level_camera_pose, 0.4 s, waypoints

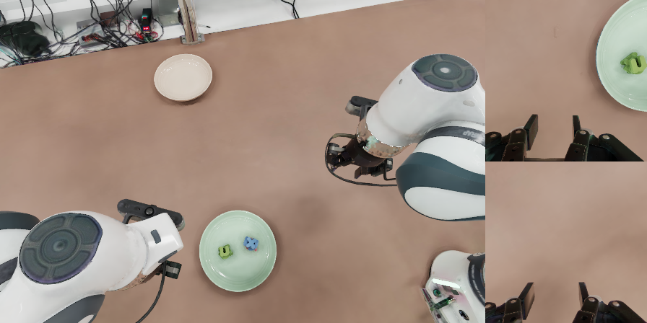R 252 610 228, 0 100 0, 96 0 -29, 52. L -188 616 11, -3 100 1, 97 3 -24, 40. Camera 747, 0 92 38, 100 0 0
R563653307500600500596500471052 L453654253497600501597503476040

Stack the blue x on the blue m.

R563653307500600500596500472052 L455653253501600500597500477039
